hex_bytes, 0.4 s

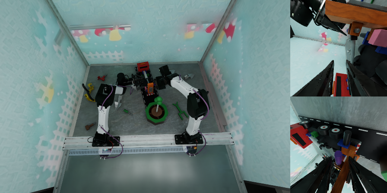R 69 834 561, -46 83 32, 23 46 -85, 39. L -27 825 618, 98 -3 19, 7 98 -20, 28. Camera 953, -1 88 48, 100 1 0

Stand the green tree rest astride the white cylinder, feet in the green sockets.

7EB80775C7FD7F97F495177F6E16977D177162BB19
